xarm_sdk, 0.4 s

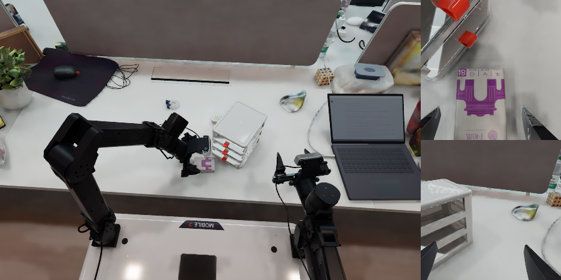R 244 -265 157, 98 20 -5, 20 -98 3, 88. L 261 31 38, 2 -63 -78, -100 -7 3, 77. Camera -164 -14 828, 55 1 -83, 5 -100 2
right.set_servo_cartesian([243.7, -265.0, 157.2, 154.3, -86.6, 37.1])
right.set_gripper_position(850)
left.set_servo_cartesian([260.8, 31.1, 37.7, 178.0, -39.1, -84.8])
left.set_gripper_position(744)

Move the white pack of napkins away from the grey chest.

right.set_servo_cartesian([243.7, -265.0, 157.2, 154.2, -86.6, 37.2])
left.set_servo_cartesian([262.8, 24.7, 24.2, 178.3, -39.1, -84.4])
left.set_gripper_position(732)
